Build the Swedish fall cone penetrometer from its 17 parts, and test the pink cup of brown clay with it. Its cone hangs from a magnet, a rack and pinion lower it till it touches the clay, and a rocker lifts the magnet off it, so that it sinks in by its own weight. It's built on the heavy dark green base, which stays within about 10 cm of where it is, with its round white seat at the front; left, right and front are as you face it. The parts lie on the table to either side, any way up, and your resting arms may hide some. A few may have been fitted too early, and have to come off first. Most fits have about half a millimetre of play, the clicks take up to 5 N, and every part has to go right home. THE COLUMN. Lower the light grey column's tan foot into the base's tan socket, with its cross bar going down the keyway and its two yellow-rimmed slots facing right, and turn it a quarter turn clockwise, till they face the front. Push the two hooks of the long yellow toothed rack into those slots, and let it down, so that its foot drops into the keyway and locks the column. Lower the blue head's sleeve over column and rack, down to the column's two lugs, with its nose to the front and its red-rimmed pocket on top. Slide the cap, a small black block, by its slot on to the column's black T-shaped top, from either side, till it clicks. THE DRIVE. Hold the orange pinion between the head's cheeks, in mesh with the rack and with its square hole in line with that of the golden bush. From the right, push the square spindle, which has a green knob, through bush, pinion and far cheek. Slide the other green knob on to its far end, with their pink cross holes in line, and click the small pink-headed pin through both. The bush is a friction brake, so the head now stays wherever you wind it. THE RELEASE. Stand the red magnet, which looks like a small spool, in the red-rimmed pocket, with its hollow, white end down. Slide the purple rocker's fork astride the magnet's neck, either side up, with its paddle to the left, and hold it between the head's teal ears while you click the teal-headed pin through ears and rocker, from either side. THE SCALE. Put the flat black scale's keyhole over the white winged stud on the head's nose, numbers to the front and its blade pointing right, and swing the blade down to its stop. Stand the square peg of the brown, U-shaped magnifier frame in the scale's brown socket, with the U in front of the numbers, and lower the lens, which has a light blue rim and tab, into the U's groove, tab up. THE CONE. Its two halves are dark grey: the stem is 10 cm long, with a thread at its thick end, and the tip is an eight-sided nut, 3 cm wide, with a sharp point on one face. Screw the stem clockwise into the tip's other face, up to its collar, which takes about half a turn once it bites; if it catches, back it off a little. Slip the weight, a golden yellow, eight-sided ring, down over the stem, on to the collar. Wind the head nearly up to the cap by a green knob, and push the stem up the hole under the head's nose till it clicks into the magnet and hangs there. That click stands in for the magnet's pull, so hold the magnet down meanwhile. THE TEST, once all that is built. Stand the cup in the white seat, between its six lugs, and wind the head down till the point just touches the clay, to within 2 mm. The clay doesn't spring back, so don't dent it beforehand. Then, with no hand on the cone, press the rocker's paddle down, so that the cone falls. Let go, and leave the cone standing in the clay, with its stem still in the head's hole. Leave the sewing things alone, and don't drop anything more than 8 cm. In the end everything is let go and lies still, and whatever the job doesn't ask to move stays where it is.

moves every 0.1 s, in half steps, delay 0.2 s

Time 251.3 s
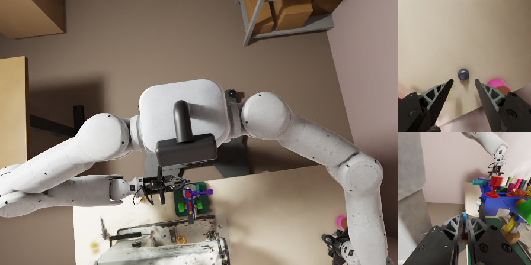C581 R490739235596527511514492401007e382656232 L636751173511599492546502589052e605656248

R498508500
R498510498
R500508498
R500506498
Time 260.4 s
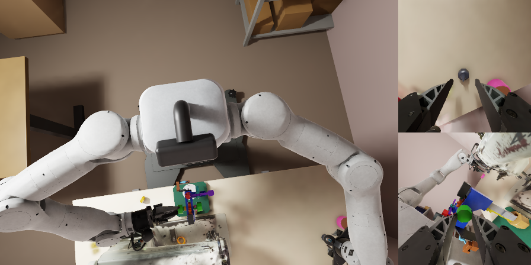C581 R486718211596508526507585448030e386650225 L636751173511599492546502589052e605656248

R500498500500500500514 L500506500
R500500498500500500514 L502510498
R500500498500500500512 L504522501502498498500
L504532501
R493502496 L502538500
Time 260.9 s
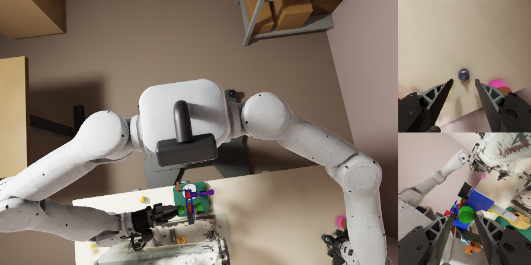C581 R487717211596508526507585448041e386650225 L636752173511599492546502589052e604657247

R485502493 L504536503
R468500489 L504528503
R452500486 L504522503
R432510482493512505494 L504514503
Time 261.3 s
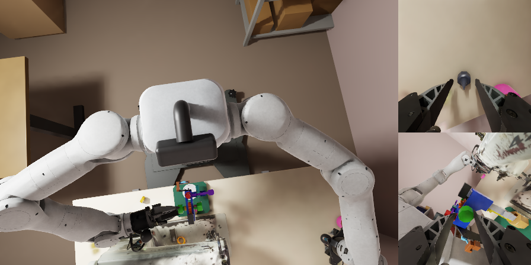C581 R485717210596507526508585449042e385650227 L637758172512599493545501589052e602660244

R420520481486520507494 L502510502
R410534483480532510500 L502506502
R406542482474540515500
R402546488474544517500
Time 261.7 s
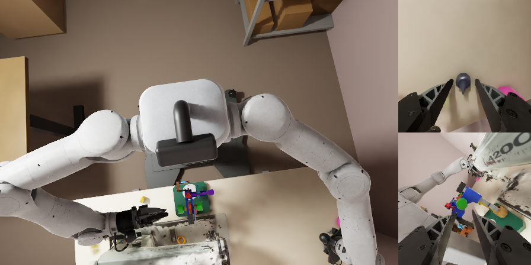C581 R471720207598513516499582442037e379650239 L637761172512599493545501589052e601662242

R403542484472544517500
R401544483472544519500
R402542481471544521500e508510608
R400546487472542525500e513500586
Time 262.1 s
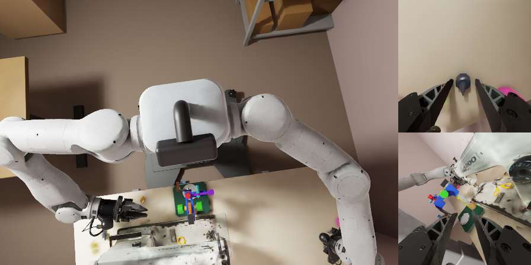C581 R450730204595526483470567432037e373656268 L637761173512599493545501589052e600662242

R400550491476540528500
R398550491476542528500
R396550490476542528500
R397552493479540530500
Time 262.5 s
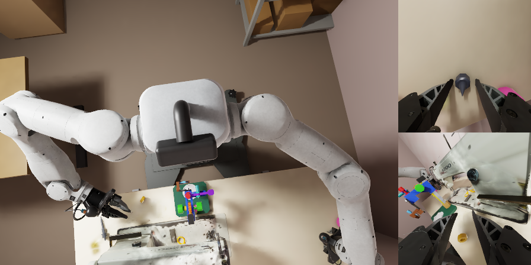C581 R432738201582534454443547433037e375657285 L637761173512599493545501589052e600662242

R398550491481540533500
R402548492481538531500
R404548490483538531500
R428542483488530526500
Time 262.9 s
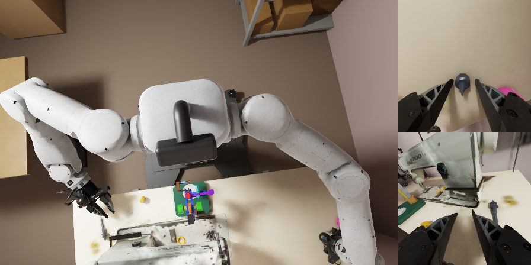C581 R411748198556539427417520448037e379660296 L637761173512599493545501589052e600662242

R452536478490522518500
R476522477494512509500
R495514483
R502506490
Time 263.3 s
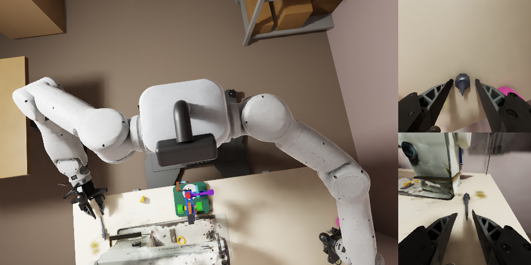C581 R395757194530539413406499467037e382667299 L637761173512599493545501589052e600662242

R500504498
L500500500500500500460
L500500500500500500460
L500500500500500500461
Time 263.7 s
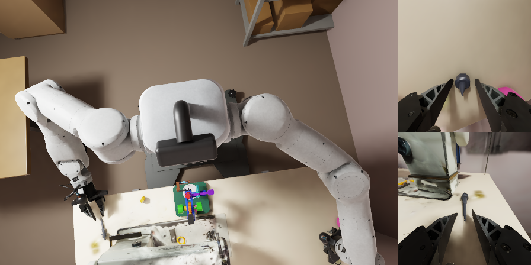C581 R395758193528539412405498468037e382669298 L637761173512599493545501589052e600662242

L500500500500500500473
L500498500500500500473
L500498500500500500473
hold
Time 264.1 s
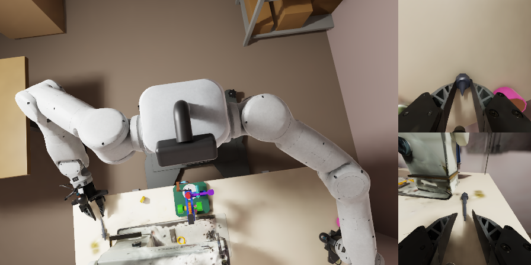C581 R395759193528539413405498468037e382669298 L637761173512599493545501589028e601662242

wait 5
R501502494 L500498500
R502502488 L500494498
R506508479498500502500 L500484498
R508512473 L498476498
R510512471 L498468498
R510512470500500502500 L499464496
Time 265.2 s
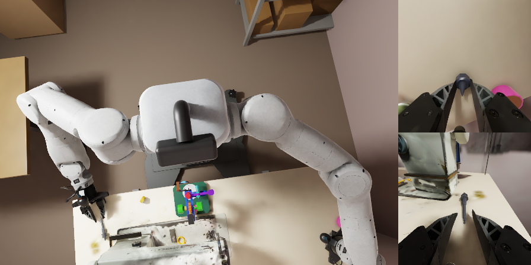C581 R395760190528539412405497468037e382671296 L638759173512599494545500589028e601661243

R509510475 L501470496
R506506481 L499476496
R502504490 L498486498
R501502494 L499494496
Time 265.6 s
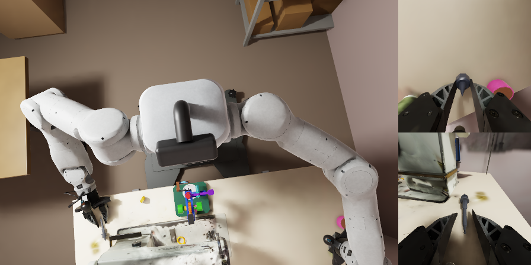C581 R397762185528539412405496468037e383675293 L638753173512599494545500589028e603658245

hold
hold
R500502500500500500464
R500502500500500500464
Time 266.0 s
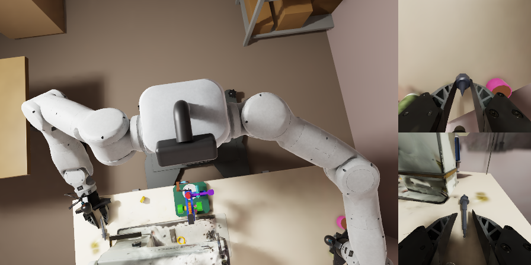C581 R397762184528539412405496468037e383676293 L638752173512599494545500589028e603658245

R500500500500500500478
R500500500500500500494
R500500500500500500494
R500500500500500500494
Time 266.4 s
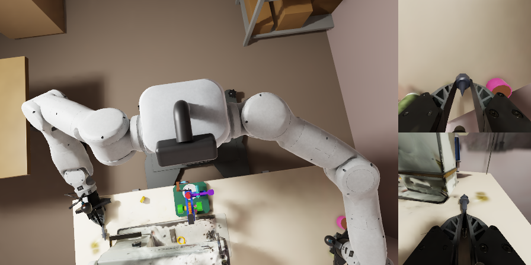C581 R397763184528539412405496468007e383676293 L638752173512599493545500589028e603658245

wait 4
R500494500 L485494505501496504490
R500490498 L472488508503490507490
R502476498 L445474517503480513490
R502462498 L425466525505474517490
R515444507498494498494 L410458528506470520490
R528430514499488496494 L406456531508468522490
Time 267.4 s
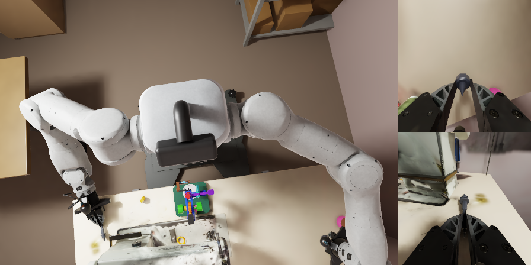C581 R397760184528539412405496469007e382673294 L629749175505600497535501594028e605656248

R546420522499482494494 L402454530510468522490
R559414529497478493494 L403456533512468521490
R566414534495476493494 L402456530514468519490
R568416537496474491494 L401456532514468519490
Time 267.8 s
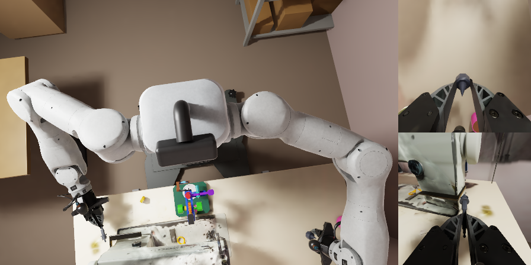C581 R404745187537537415409499459007e381663298 L609741182490599503511498599028e608653254

R576426538496472489494 L401456532514470519490
R581434542496470489494 L403456533517470518490
R589444545494468489494 L403456533519470516490
R593452546494466489494 L401456532519470516490
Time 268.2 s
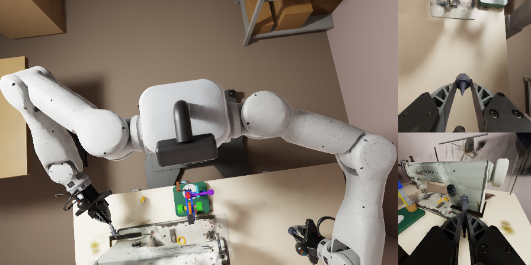C581 R419730195556532424419503442008e382655303 L588733188474596510488486598028e610651258

R596456549495464487494 L401458532521470517490
R598456549493464486494 L403458535521472517490
R598456549493464486494 L403458535523472515490
R600458550493464486494 L403458535525472516490
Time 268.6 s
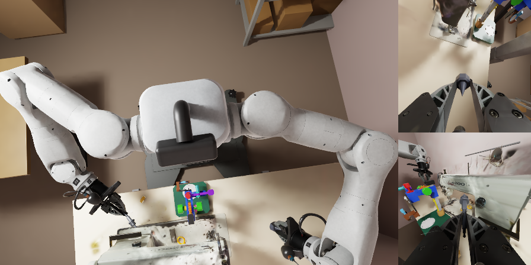C581 R438720205576523439436507424008e382652304 L568724195460590517468469589028e610650259

R598458549493464484494 L401458534526474514490
R600456552493464484494 L401460534526476514490
R594456548493466484494 L398460536528478514490
R590458548493468486494 L400460536530476512490
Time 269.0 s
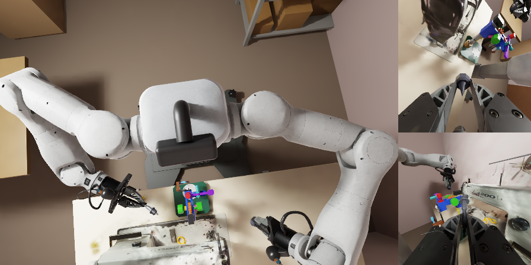C581 R458712215590513459458508410008e380652299 L548715201446581523454449573028e610649259

R566470534496476489494 L403452535533474509490e474380466
R544476524498484491494 L398446536535472507490e468394467
R522488511497492495494 L394448537537474508490e466416466
R509494504 L391450541539476508490e466436466
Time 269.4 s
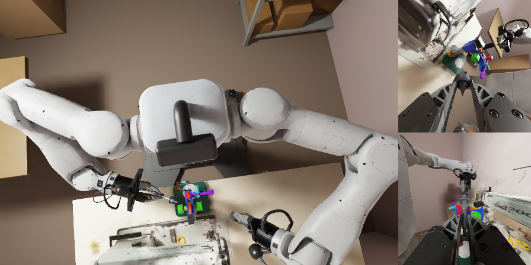C581 R472706223597504476476507403008e377654293 L531709206435571528452433557028e608639255

L393454541539480508490
L399458542537482508490
L412470539532486505490
L421478535528490504490e445446458
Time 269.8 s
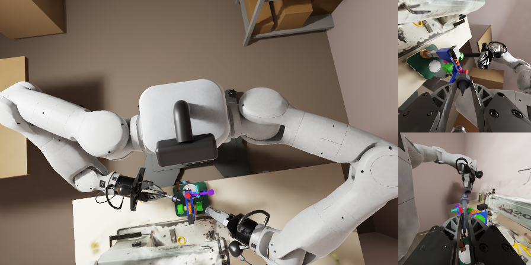C581 R475704224598502480480507402008e376655291 L509699213424557532449418527028e602626248

L437494528518496502490e449458461
L454508523510500500490
L472510517
L483510513
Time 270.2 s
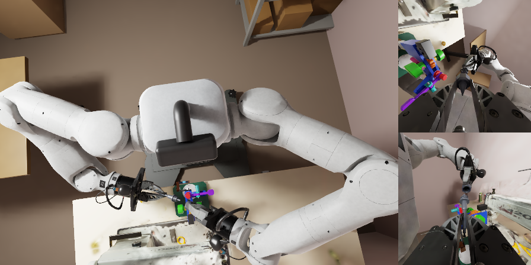C581 R475704224598502480480507402008e376655291 L492694218419548535452413507028e592617241

L490504508e483488492
L497500505e487488495
L503502505
L501502504
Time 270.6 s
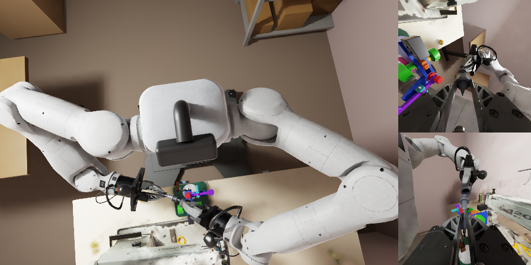C581 R475704224598502480480507402008e376655290 L488695220419546535452412504028e589616238

L501502504
L501500504
hold
hold
hold
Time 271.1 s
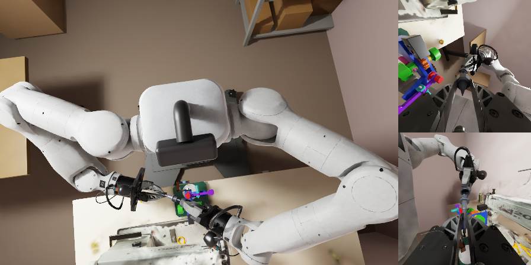C581 R475704224598502480480507402008e376655290 L488695220419547536452413505028e588615238

hold
L500502502
L497502504500496498490
L495502503
L495502503
L495504503e483484494
L497502504e484484497
hold
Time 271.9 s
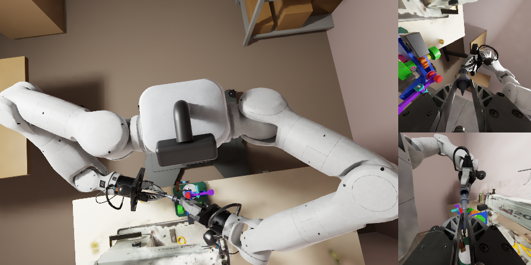C581 R475704224598502480480507402008e376655290 L487695221419547534451413503028e588614238

hold
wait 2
L496502499
L494504499502500498490
L492504500
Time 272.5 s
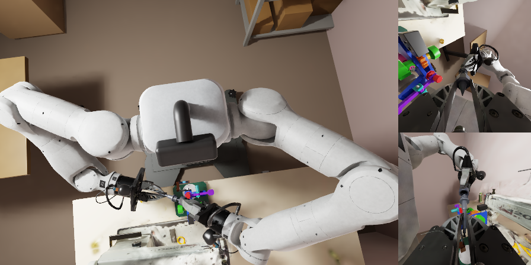C581 R475704224598502480480507402008e376655290 L487696221419547535451413504028e586612237

L492504498
L490504498e483490492
L492504498e481488494
L496504499
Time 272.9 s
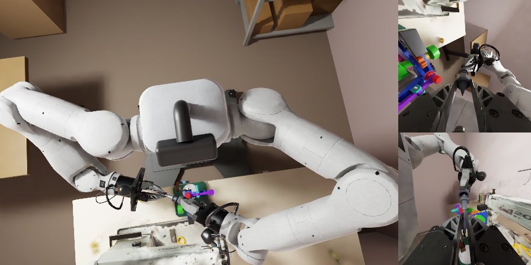C581 R475704224598502480480507402008e376655290 L486697222419547535450413503028e585612236

L496502497
L494502499
L492502498
L492504500
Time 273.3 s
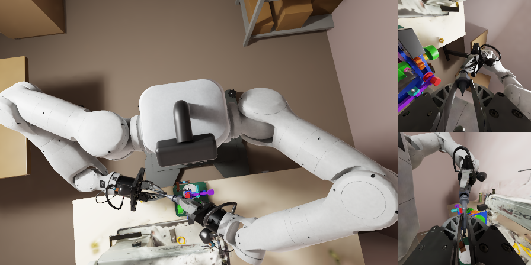C581 R475704224598502480480507402008e376655290 L485697222419547535450413503028e582611235

L494504501e485490495
L494502501e483488494
L496504501
L494504501
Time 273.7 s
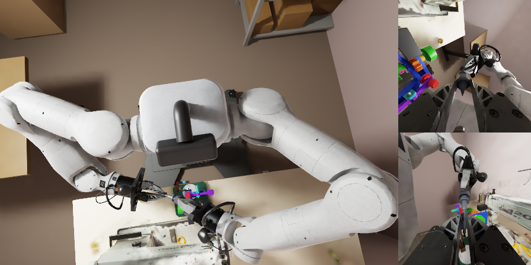C581 R475704224598502480480507402008e376655290 L483698222419547535451413503028e580610234

L494504501
L496502501
hold
hold
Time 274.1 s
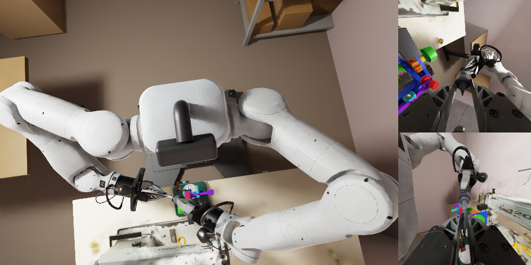C581 R475704224598502480480507402008e376655290 L483698222419547535450413503028e579610233

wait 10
L498500502489506504490
L498500500478514506490
L498500502456526513490
L496500501439536518490
R502496502 L495500503432540521490
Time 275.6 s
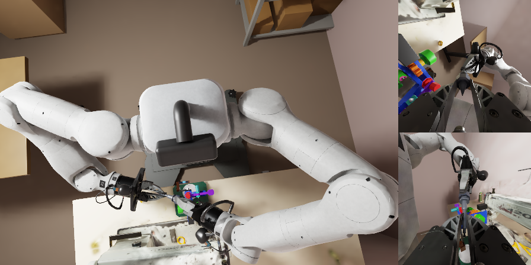C581 R475704224598503480479507402008e376655291 L483699222421550535454413518028e580610234

R502496502 L493500503428542520490
R502494500 L495498503426542519490e532522513
R504492501 L495496503426544521490e534524515
R504492501 L494496501428544522490
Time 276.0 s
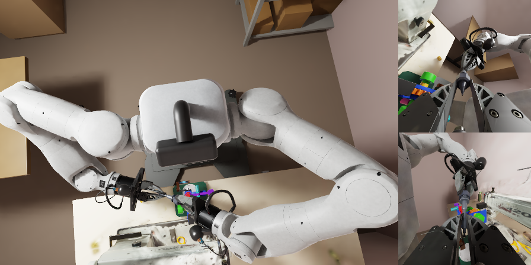C581 R474705224598503479479507402008e376655291 L482700222424557531478432570028e585613236

R504494501 L493496503428544522490
R504494503 L495496503426542521490
R504494503 L495496505426542519490e531522519
R504494503 L495496505428542520490e533530517
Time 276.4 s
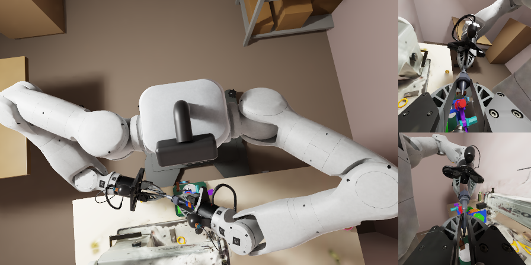C581 R474705224598503479479507403007e376655291 L482700221424561523513480597028e590616239

R504494501 L495496505428542522490
R504494501 L495496505428544522490
R504494503 L495496505428544520490
R504496503 L497498505428542520490e531544517
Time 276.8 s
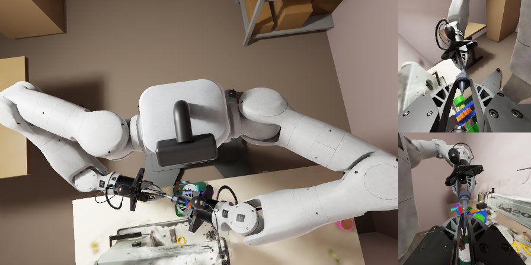C581 R474705224598503479479507402007e376655291 L482699221421560514542536583028e595620242

R504496503 L497498505428542522490e535554518
R504494501 L497498505430542522490
R502496500 L497498505430542520490
R502496500 L497498505428542520490
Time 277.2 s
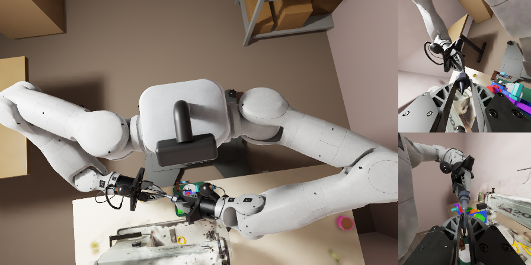C581 R475705224598503479479507402007e376655291 L481699221417555508554577534028e600626245

R502496500 L497498505428542520490e522558513
R502496500 L497500505430542522490e520560512
R502496500 L497500504430542522490
L497500504430542520490
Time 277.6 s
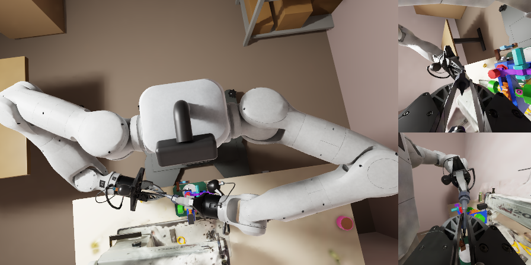C581 R475705224598503480479507402008e376655291 L481699221412548507544585470028e604634247

L497500504428542520490
L497502504428544520490e499530494
L497502504428544520490e498530491
L497502504428542520490
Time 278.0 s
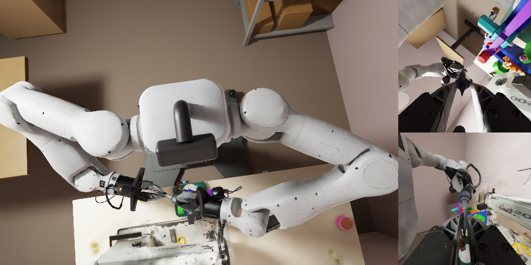C581 R475704224598503480479507402008e376655291 L481698222409540513514558420028e605640247

L497502504426542519490
L499502504427544517490
L499502504427544517490
L498504502427544517490e491518484
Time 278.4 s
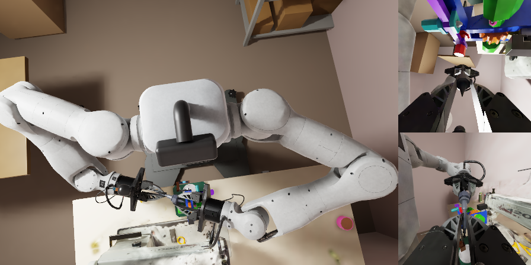C581 R475704224598502480479507402008e376655291 L481699222409536520484514402028e604644245

L498504502428544520490e493522486
L498504502433540519490
L498504502435538517490
L498504502450528512490
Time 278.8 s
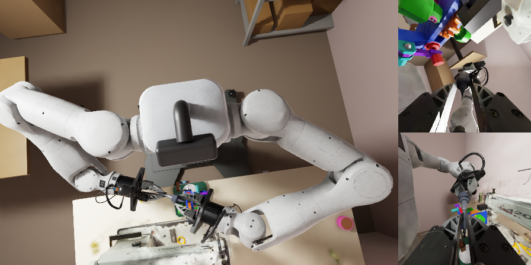C581 R475704224598502480480507402008e376655291 L481699222412537529456458420028e602646242

L498502500470520508490
L498502502487510503490
hold
hold
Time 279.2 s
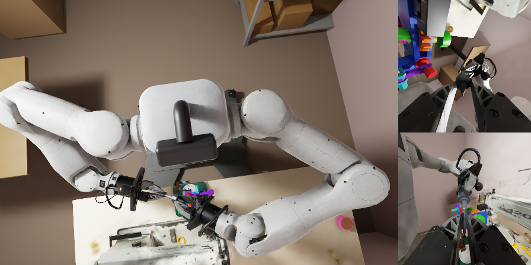C581 R475704224598502480480507402008e376655291 L481699222415541534447429453028e601647240

hold
L500500500500500500514
L500500500500500500513
L500500500500500500511
R496506497
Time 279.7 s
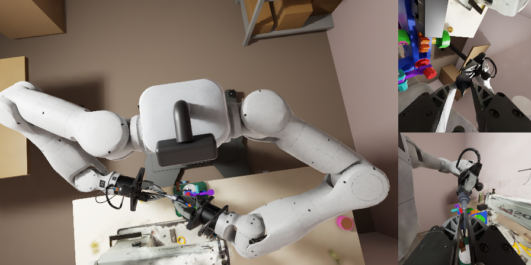C581 R475704224598502480480507402008e376655291 L481699222415541534447429454033e600647240

R496506497 L500500500509494498500
R498506500 L500500500520488494500
L502500500537478489500
L502500498552470486500
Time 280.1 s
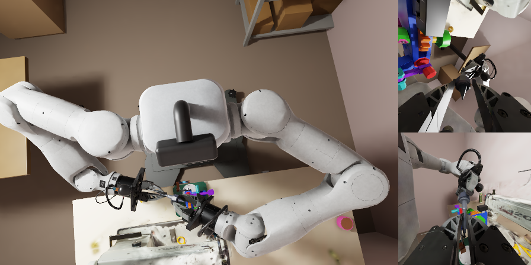C581 R475704224598502480480506402008e376655291 L480699222415540533448432449039e600647240

L502500498561466484500
L502500498565464483500
L502500500565462483500e514510521
L502500500565462483500e515514524
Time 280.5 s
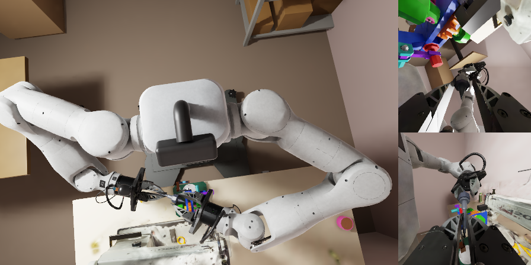C581 R475704224598502480480507402008e376655291 L480699222412537529457464417039e602646242

L502496502566462485500
L500496498566462485500
L502498498561464484500
L502500500556466485500
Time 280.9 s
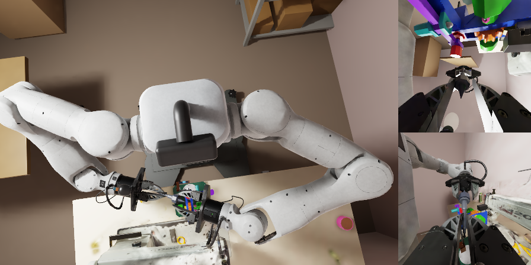C581 R475704224598502480480507402008e376655291 L480699222409536522482513403039e604648245

L502498500541474490500
L502498498528484494500
L500498498513492497500e505510507
Le503510507
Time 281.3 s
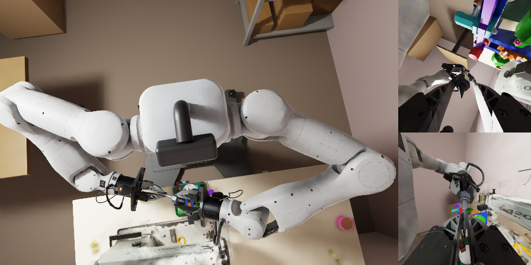C581 R475704224598502480480507402008e376655291 L480699222409538516504548412039e605648248

hold
hold
hold
hold
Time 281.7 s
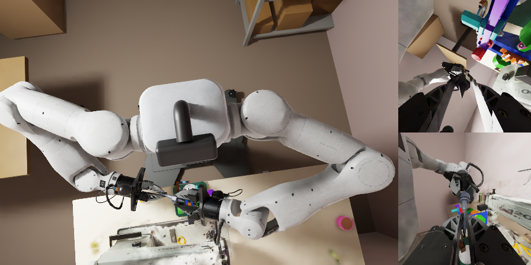C581 R475704224598502480480507402008e376655291 L480699222409539515507551414039e606649249

L502500498500500500461
L500500498500500500461
L500500498500500500473
L500500498500500500473
L500502498500500500473
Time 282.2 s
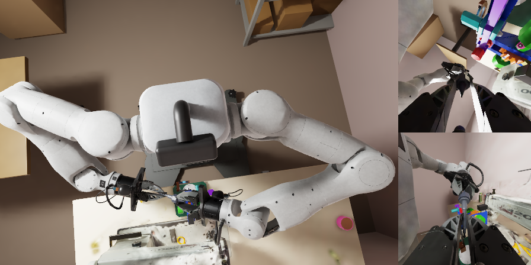C581 R475704224598502480480507402008e376655291 L480699222409538515507551414028e606649249

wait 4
L500500500491506502490
L500500500481512504490
L500500500462522506490
L500500500449530510490
L500500500440534512490
L500502500436538515490
